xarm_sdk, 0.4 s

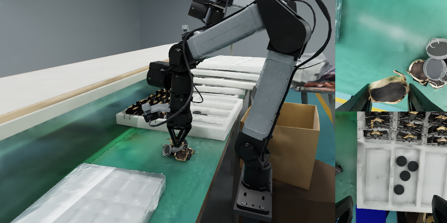R 260 -172 276, 33 1 -94, 4 -100 0, 86. L 226 189 95, 8 3 -100, 37 -93 0, 42. Camera 1 836 411, 34 -88 -32, -93 -36 -1
right.set_servo_cartesian([260.3, -171.9, 276.0, 179.8, -19.6, 2.5])
right.set_gripper_position(746)
left.set_servo_cartesian([226.0, 188.7, 94.6, 179.8, -4.8, 21.7])
left.set_gripper_position(359)

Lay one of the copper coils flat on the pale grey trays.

right.set_servo_cartesian([260.2, -121.7, 251.8, 179.4, -16.0, -0.4])
right.set_gripper_position(740)
left.set_servo_cartesian([243.4, 242.2, 90.4, 177.8, 2.1, 18.7])
left.set_gripper_position(316)
